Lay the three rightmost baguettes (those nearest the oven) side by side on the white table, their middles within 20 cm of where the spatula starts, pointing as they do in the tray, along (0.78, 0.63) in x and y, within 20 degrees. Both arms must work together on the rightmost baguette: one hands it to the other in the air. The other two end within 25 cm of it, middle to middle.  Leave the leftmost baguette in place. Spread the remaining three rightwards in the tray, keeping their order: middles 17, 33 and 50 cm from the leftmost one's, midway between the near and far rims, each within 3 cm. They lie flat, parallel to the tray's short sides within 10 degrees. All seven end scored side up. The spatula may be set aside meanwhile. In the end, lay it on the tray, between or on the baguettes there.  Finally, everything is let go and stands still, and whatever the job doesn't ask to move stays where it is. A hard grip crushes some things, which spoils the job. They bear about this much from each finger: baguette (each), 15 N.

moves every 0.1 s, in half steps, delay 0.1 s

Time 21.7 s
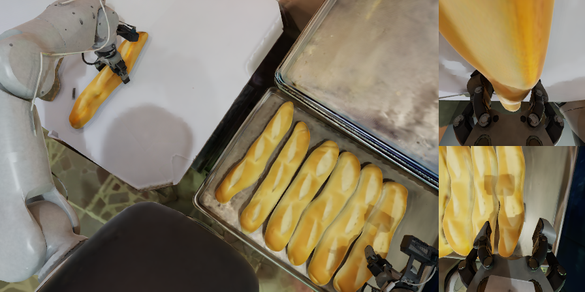C576 R608701225529582550586502448093e568607130 L416722365492599485584498446077e410613310

R502510503 L500498500500502500514
R504518507 L500498500500502500514
R506536513 L500492500500500500510
R506548517 L500484500
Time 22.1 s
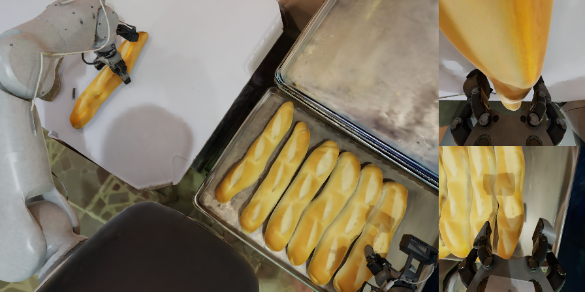C576 R610705226529582550586501448093e571610131 L416722365492599485584498446089e410612309

R502552515 L500470500
R501548509 L499458498
R502540503500496500500 L506444499502498499500
R503534498500494500500 L512438497502496499500
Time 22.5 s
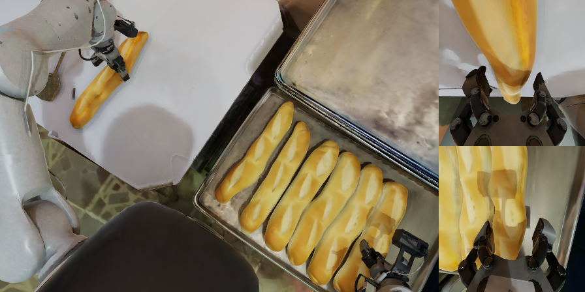C576 R611713228529582550586501449093e575616132 L416715364492598485584498446090e410609308

R504530495500492500500 L538438493502490499500
R508532490498494501500 L557442489500486500500
R508534486 L585448486502484499500
R506530487 L600452484503478498500
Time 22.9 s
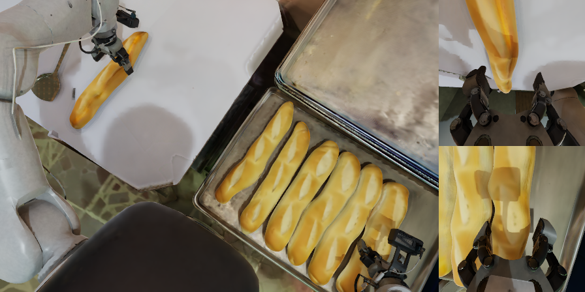C576 R612718228526581552589501454094e576619133 L424703363493599485589499454090e411602305

R502518496 L610454477501478497500
R502512499 L611456479501478497500
R501508497 L611456479502476499500
R499504498 L611456479502476499500
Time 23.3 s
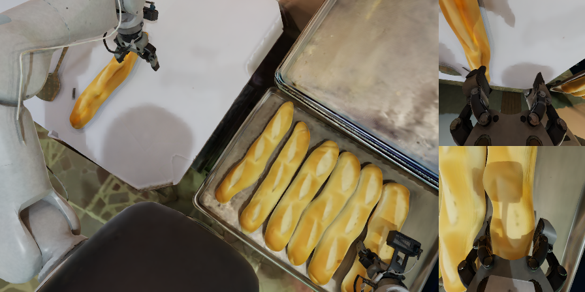C576 R612721227526582552588501453094e577620133 L446694359497599485596499472090e419597303

L612454481502476499500e542492493
L612456481502476499500e544496492
L614458480502476496500
L610460480502478496500
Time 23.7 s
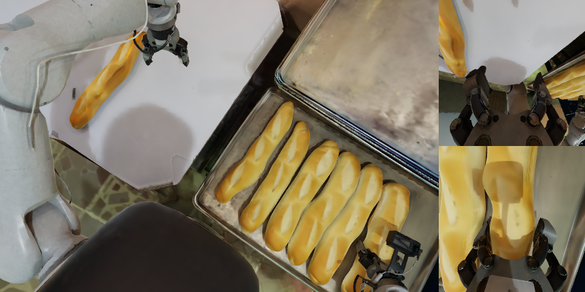C576 R612721227526582552588502453094e577621133 L472684354501599486600498494090e430595301

L593464483502480499500
L579470484502484499500
L557480489502490499500
L538488493500492500500
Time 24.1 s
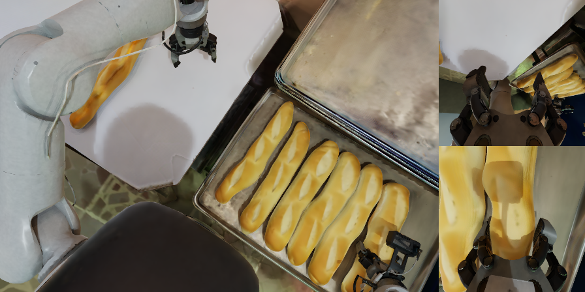C576 R612721227526582551588501453094e577621134 L487678352503599488600497506090e438595299

L517496497
L506500499
hold
hold
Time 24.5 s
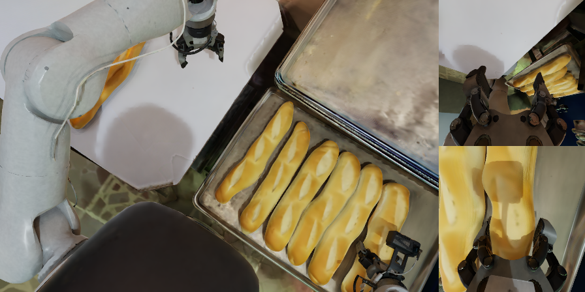C576 R612721227526582551588501453094e577621134 L490677351504599488600497509090e441595298

R500500500500498500495
R500500500500498500495
R502500499500500500490
R502500499500500500490
R502500499500500500490
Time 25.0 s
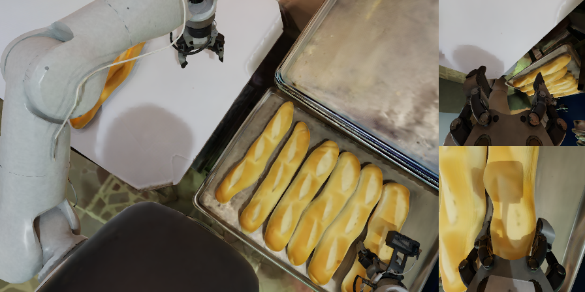C576 R612721227526582552589502454089e577621134 L490677351504599488600497509090e441596299

R502500499500500500490
R502500499500500500490
R502500499500500500495
R500500500500500500495
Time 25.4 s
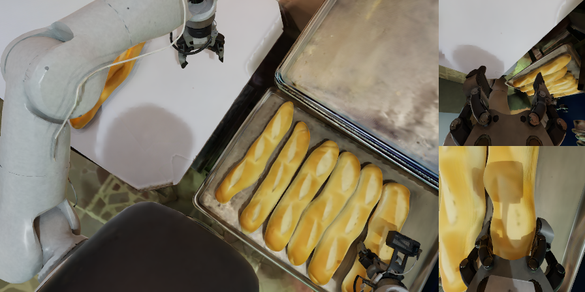C576 R612721227526582552589502454086e577620134 L490677351504599488600497509090e441596299

R500496500500500500495
R500492500500500500505
R501476497
R502460499
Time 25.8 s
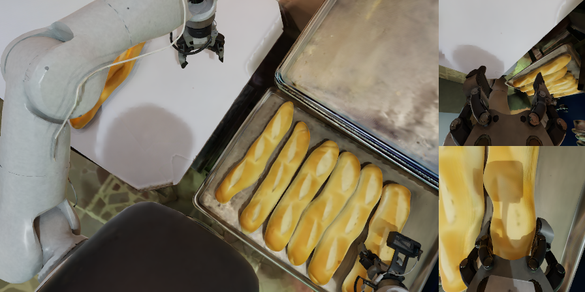C576 R612721226525582551588502453086e577619133 L490677351504599488600497509090e441596299

R505442497505500497500
R504430495507500496500
R506426491506498494500
R506426491506498494500
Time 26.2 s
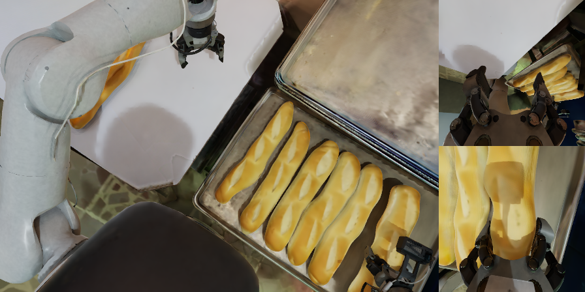C576 R613711225526581553588503453086e572611132 L490677351504599488600497509090e441596299

R506444494504500495500
R503460498504500495500
R498480501
R500490504
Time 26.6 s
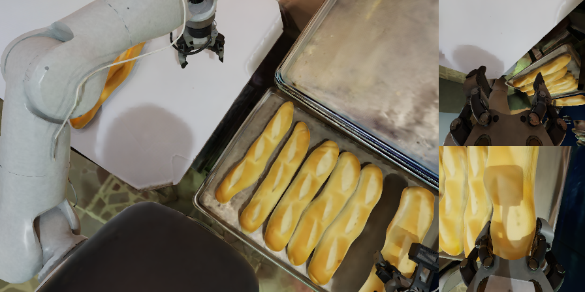C576 R614702223528579554588501453086e567605130 L490677351504599488600497509090e441596299

R499494505
R499494505
R499494505
R499494505
R499496505
R499496503
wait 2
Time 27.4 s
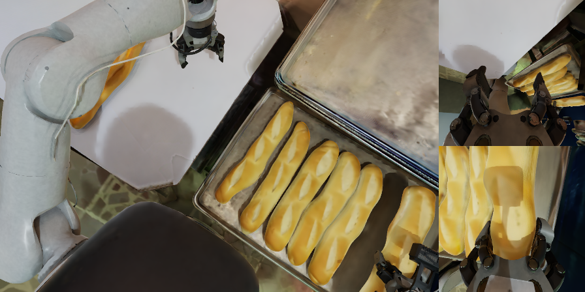C576 R614701223528579555588501453086e566604130 L490677351504599488600497509090e441596299

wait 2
R490498506500496500500 L500500500500500500509
R480498510498494501500 L500500500500500500509
R460494519498488501500 L500500500500500500506
R446492526497484502500
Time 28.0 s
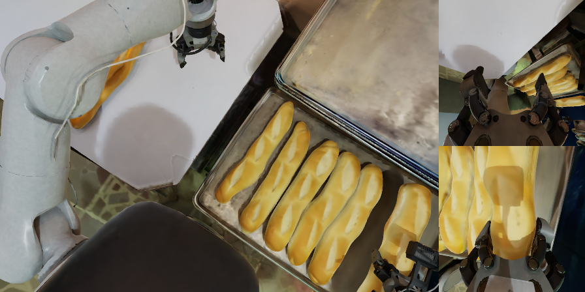C576 R611700225526579556590502456086e566604130 L490677351504599488600497509098e441596299

R425490538496478500500
R415490549497472499500
R404492561497470502500 Le511494491
R405494567497470502500 Le513492490
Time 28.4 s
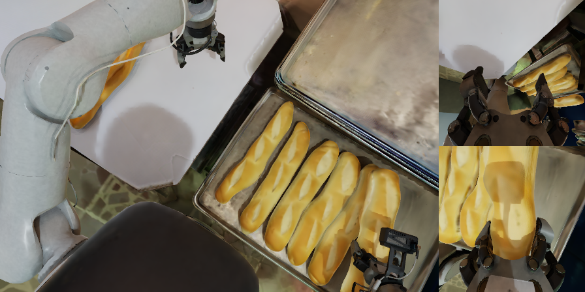C576 R596698233516580557596501472086e568606131 L490677351504599487600497509098e441595298

R405496574501468502500 L495498503
R407498578501468502500
R406500580502468503500
R404498584503468505500
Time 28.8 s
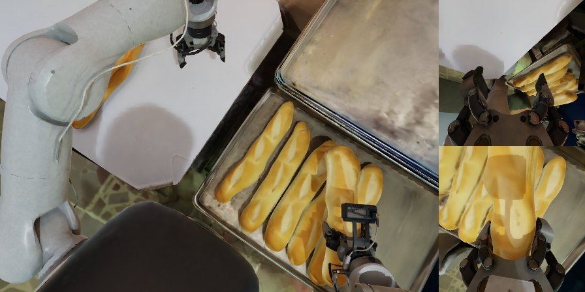C576 R577697248504581558600499494086e578616137 L490677351504599488600498509098e442595298

R406502580501476506500e536444614
R401510584497474502500e528400647
R394518580495476499500
R405516574495482499500 Le512496493
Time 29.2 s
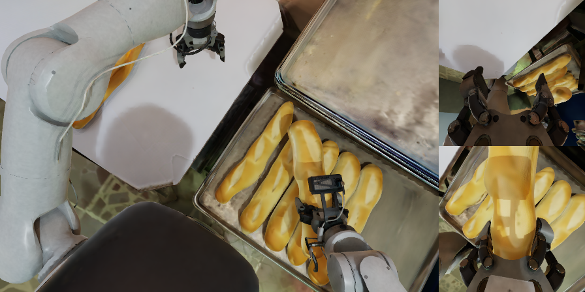C576 R559695266492579560599502510086e585613157 L490677351504599488600497509098e442595297

R409510574496488498500 Le514496492
R414506578498494497500
R411508577
R411506577
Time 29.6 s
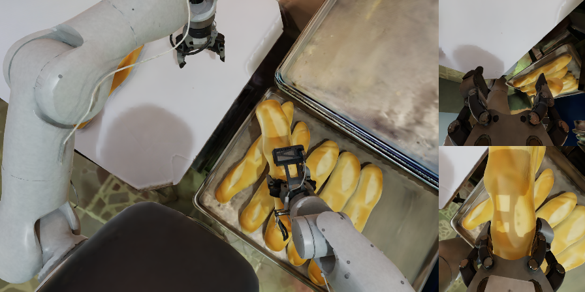C576 R542696281490581558599501515086e583606184 L490677351503599488600498509098e444594296

R411504577
R411504580
R413504583500500500500e454524605
R413504583500502500500e448528599
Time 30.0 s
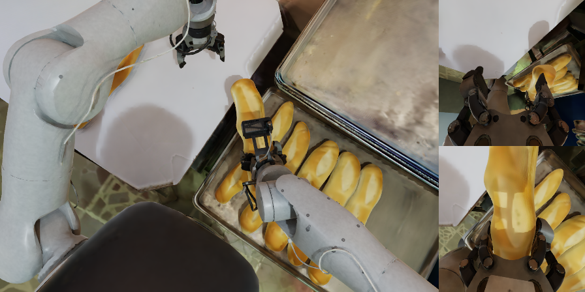C576 R525696298490581558599501516086e575606206 L490677351504599487600497509098e444594296

R412504582498504501500
R414504582498506501500
R418504580500506500500
R420504577500506500500
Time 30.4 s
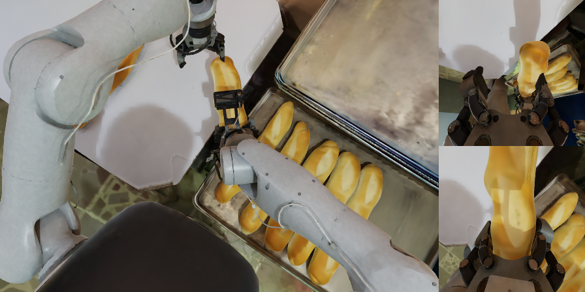C576 R509696315492581558599501511086e562611224 L490677351504599488600497509098e444594296

R432504565
R443502556500504500500
R462502537 Le510498494
R472502524 Le510498494
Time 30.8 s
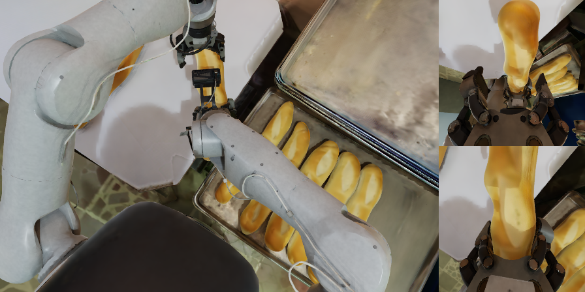C576 R496696327494581559600501508086e549615235 L490677351504599487600497509098e444594296

R488502512
R498502504
hold
hold
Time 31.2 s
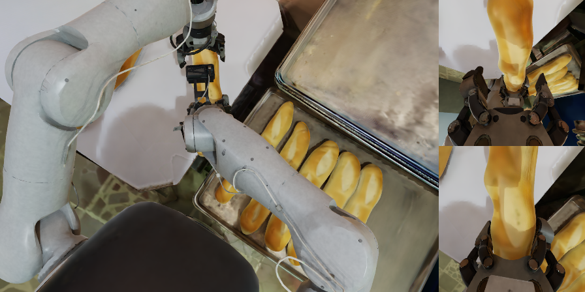C576 R494696329494581559600501508086e545616237 L490677351503599488600498509098e445594296

hold
hold
hold
hold
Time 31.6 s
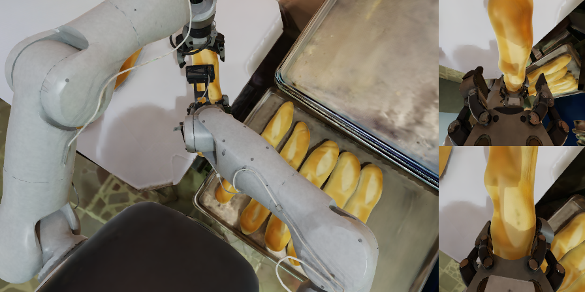C576 R494696329494581559600501508086e545616237 L490677351504599488600497509098e445594296

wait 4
L502508496
L502516492497500499500
L503530482495500499500
L504542476493500500500
L503550475493498500500
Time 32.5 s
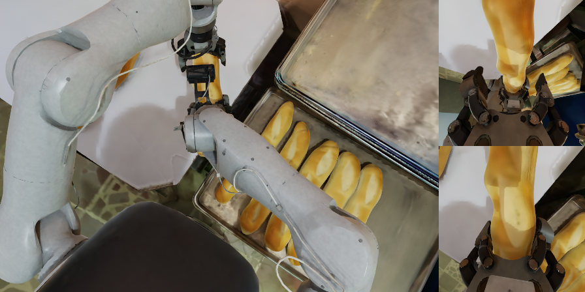C576 R494696329494581559600501508086e546616237 L491681349504599486600497509098e445594296

L503552477
L500550481
L500548484
L498542489
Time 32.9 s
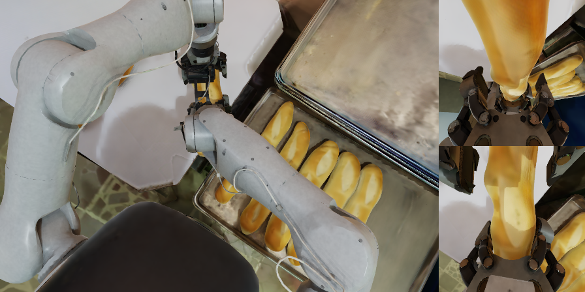C576 R494696329494581559600501508086e546616237 L492691345504599484600497509098e445596297

L498536492
L500524496
L499516498
L500508500
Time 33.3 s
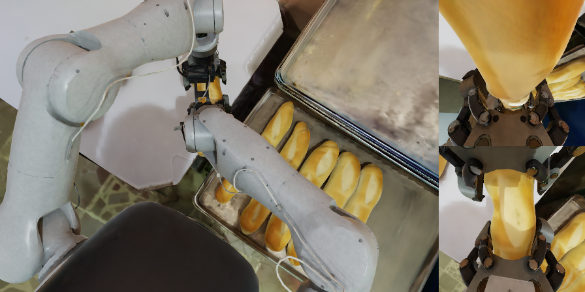C576 R494696329494581558600501508086e546616237 L491697344504599484600497509098e445598298

hold
hold
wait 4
L500500500498500501495
L500500500498500501495
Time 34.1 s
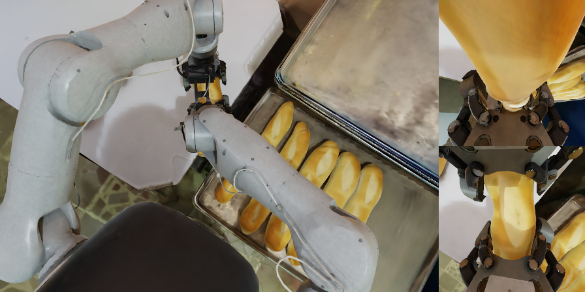C576 R494697329494581558600501508086e546616237 L491697344505598483599497510098e445599299

L500500500500500500490
L499500498500500500490
L499498498500500500490
L501498497498500501490
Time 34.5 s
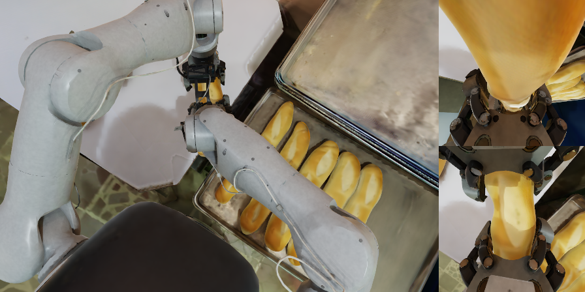C576 R494697329495581558600501508086e546616237 L491697344504599483599497510090e445599299

L501500497498500501490
L502500499500500500490
L502500499500500500490
L501500497500500500495
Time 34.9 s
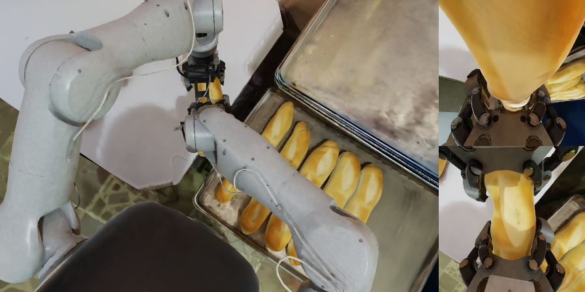C576 R494696329494581559600501508086e546616237 L491697344504598483599497510086e445599299

L502500499500500500495
L502500499500500500495
L502500499500500500505
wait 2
R498500501500502500514
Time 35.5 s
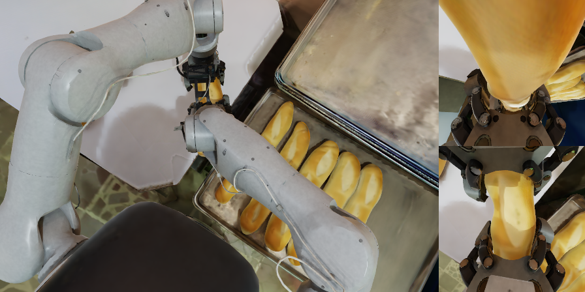C576 R494697329494581558600501508086e546616237 L491697344504599483599498510086e445599299

R498500501500502500514
R497500499500500500510
hold
L497500502
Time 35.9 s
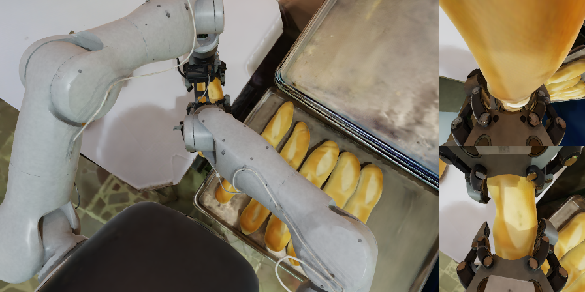C576 R494696329495581559600501507099e545616237 L492697343504598483599497510086e445599299

L497500502
L497500502
R502492496
R503484493
R503466486
R506454480
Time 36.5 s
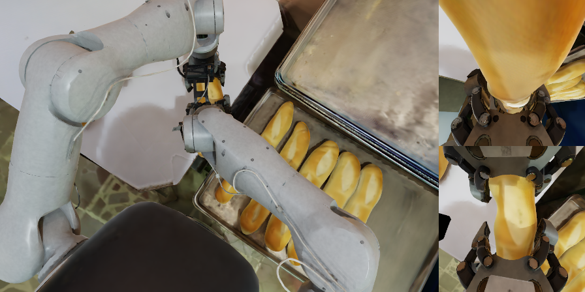C576 R494694328495581558600501508099e546614236 L491697343504598483599498510086e445599299

R519442465 L486500504500506500500
R528436450e530436454 L475502506500510500500
R543442436e543432439 L449504508498516501500
R558448430 L428504509498524501500
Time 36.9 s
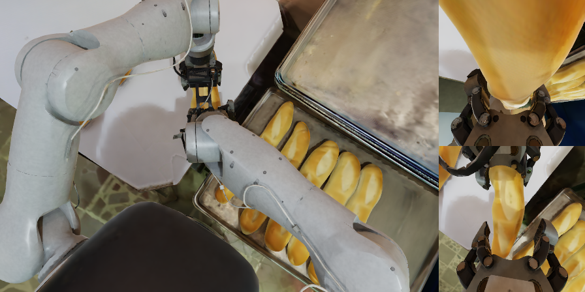C576 R497682317494581558600502508099e553605227 L486698344503598483600497501086e442598299

R577470423502504499500 L405504513498530501500
R589482423 L394504515497534502500
R602502426500506500500e566476408 L388506516498536504500
R611512433503508501500e560484405 L387506515499536503500
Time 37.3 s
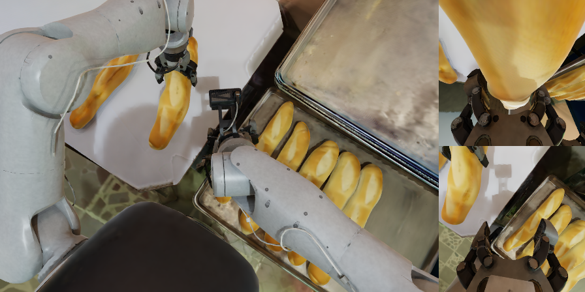C576 R513679302495581559600502507099e566599211 L466699348497598482597499475086e434595300

R616520432502508499500 L389506514498534501500
R615522430500508500500 L393508516498534501500
R613524429501512502500 L412520514498528501500e450506510
R612526427501514502500 L428530509498522501500e458514512
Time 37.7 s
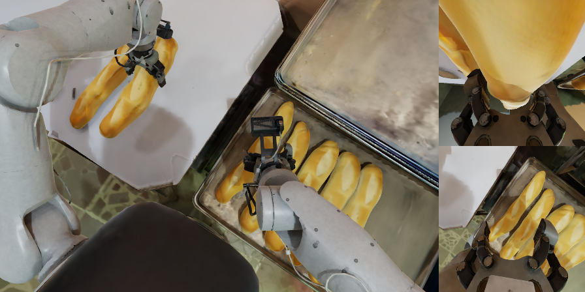C576 R533683290498580560600501503099e576598194 L446701351492598482589499454086e426594301

R607528421499518503500 L459546502497514499500
R602528417497524502500 L476558498498506501500
R593530411497530502500 L490560499
R589532408497536502500e519552393 L496558500
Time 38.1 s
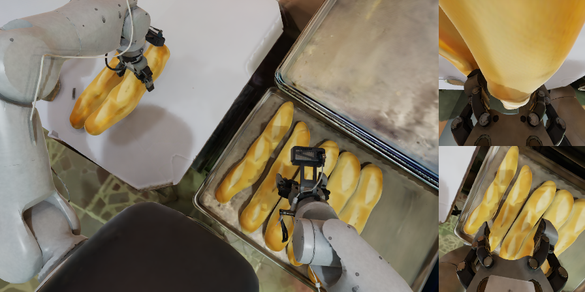C576 R554689274506581559599501489099e583604173 L438710352490598483584499446086e421598304

R586534406498536504500 L499548498
R584534407499536505500 L499540498
R584534407498536504500 L500528500
R583532410498536504500 L500522500
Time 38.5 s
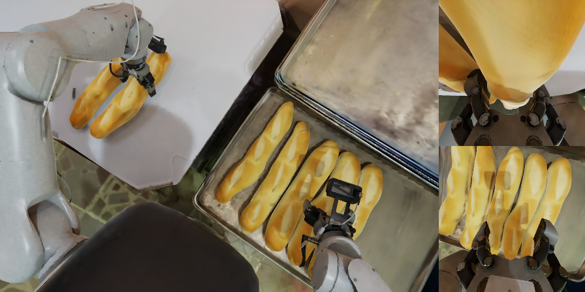C576 R573697254520582553594500465099e584615152 L438719352490598482584499446086e423604307

R572528421499532505500 L502514499
R559520439501528506500 L502510499
R547510455501520502500 L502504499
R542504465500514496500
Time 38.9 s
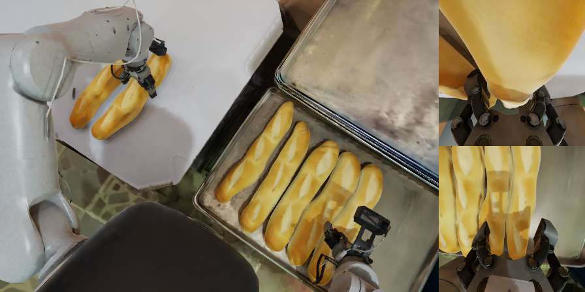C576 R585703239527584547584503446099e580624136 L438722352490598482584499446086e423605307

R520502483499508498500
R506502494
hold
hold
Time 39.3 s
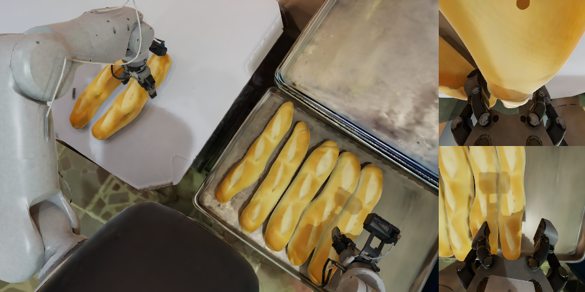C576 R589703235530584545581502442099e578620134 L438722352490598482584499446086e423605307

hold
hold
R505510501 L500502500500500500514
R508520505 L500502500500500500514
R511536510 L500492500500500500510
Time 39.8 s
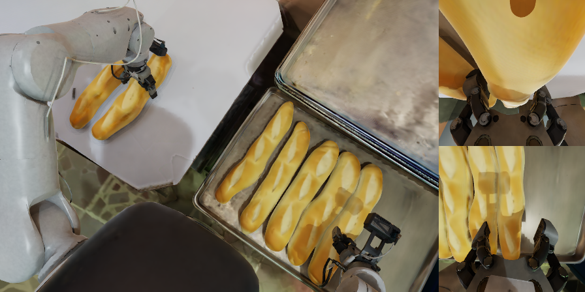C576 R590704236531584545581501442099e578622135 L438722351490598482584499446093e423605307

R512550512 L501482502
R507554508501498502500 L501466502
R502550503 L498454501
R503540498498494501500 L508440502500496500500
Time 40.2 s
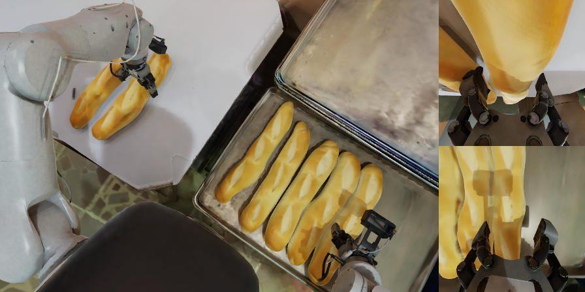C576 R593713238531583546582501443099e581629136 L438717351490598482584499446099e423603306

R504534495498492501500 L517432501502494499500
R509528492498492501500 L542430500503486498500
R509530488498492501500 L562432498503478498500
R510532482 L588436498503472498500
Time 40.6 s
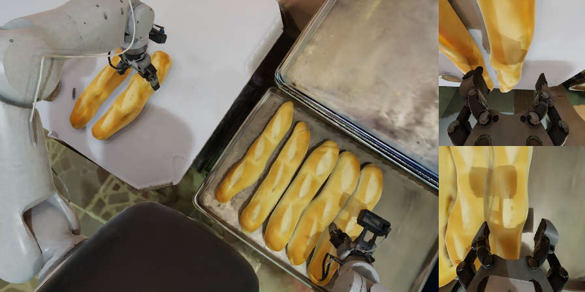C576 R593718239527582549586502449101e581631137 L444704351491598482588499453099e423596303

R512536477 L603438500505468497500
R512534477494502501500 L612440500505466497500e533492492
R510534475492504502500 L611440498505466497500e534496491
R511530472491506501507 L615442496504466495500
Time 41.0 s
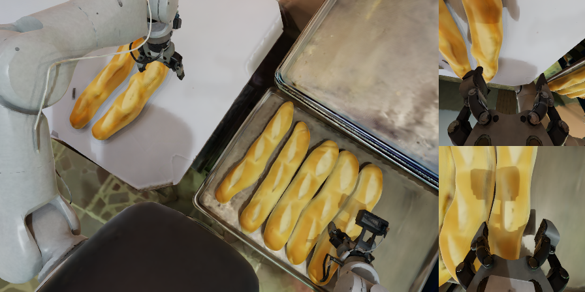C576 R593719240526581553588503452104e581631137 L467690351498599484598499480099e431593300

R511528472489506502500 L613442497505466497500
R511528472489506502500 L598450499505470497500
R511528472491506501500 L583458499503476498500
R511528472491506501500 L556472499502482499500
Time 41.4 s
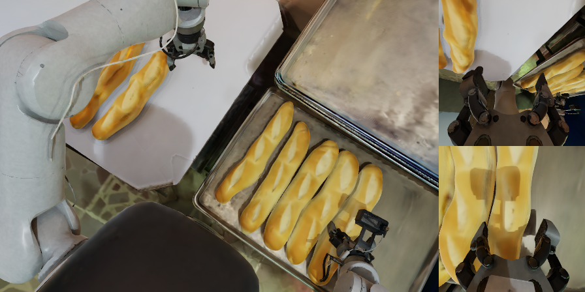C576 R593719240526581552588503452104e581631137 L485680350502599486600498501099e439593298

R510528470489506502500 L538482500502488499500
R510526470489506502500 L514492501
R510526470489506502500 L505498501
R510526470489506502500
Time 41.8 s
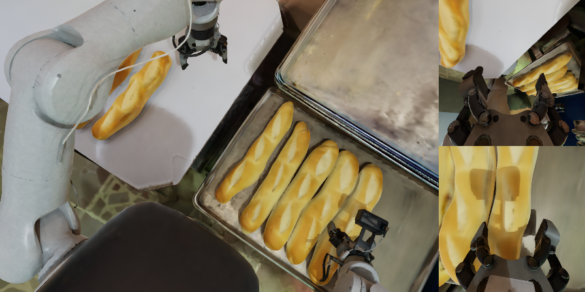C576 R593719240526581552588503452104e581631137 L491677350503599487600498509099e444595297

R510526470489506502500
R510526470491506501500
R510526470491506501500
R510526470489506502500
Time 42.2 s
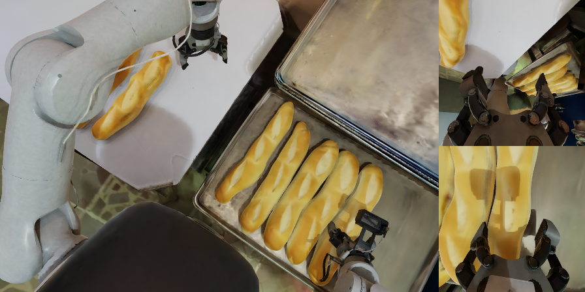C576 R594719240526581553588503452104e581631137 L492677350504599487600498509099e444595297

R508526471489506502500
R508526471489506502500
R508526471491506501500
R508526471492506502500
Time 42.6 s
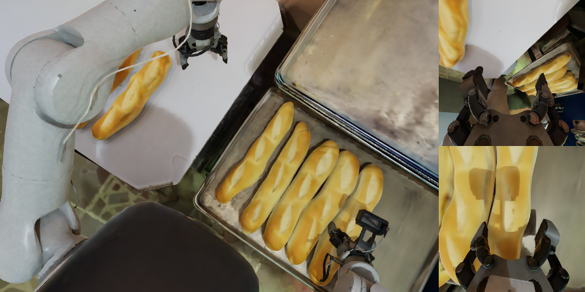C576 R594719240526581552587503452104e581631137 L492677350504599487600498509099e444595297

R509526473491504501500
R509526473489504502500
R508526471489506502500
R508526471490506503500
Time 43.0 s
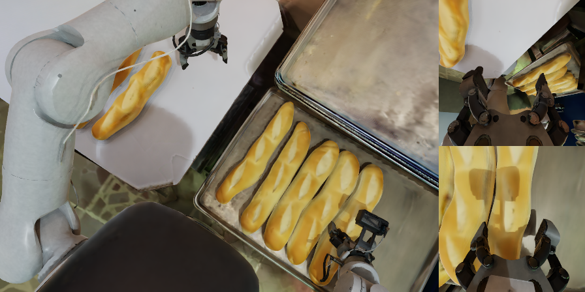C576 R594719240526581552588503452104e581631137 L492677350504599487600498509099e444595297

R508526471490506503500
R508526471491504501500
R509526473491504501500
R507526473489506502500
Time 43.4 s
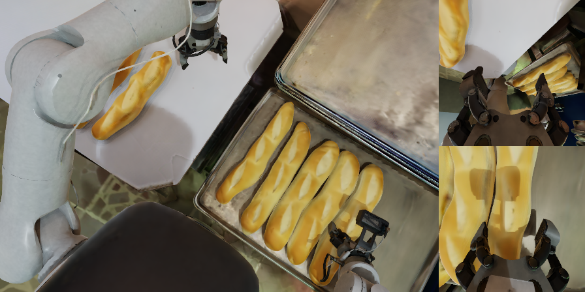C576 R594720240526581552587503452104e581631137 L492677350504599487600498509099e444595297

R507526473489506502500
R507526473492506502500
R507526473492504502500
R508526474491504501500
